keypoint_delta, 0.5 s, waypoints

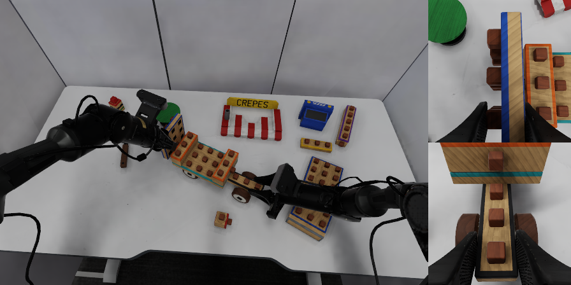R 113 634 288, -77 49 41, 46 -1 89, 31. L -135 544 381, 24 86 44, 89 -1 -46, 27. Camera 695, 0 83 56, 100 0 0

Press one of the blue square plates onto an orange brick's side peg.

R500500500514500527486500472 L505502497476500512523499488
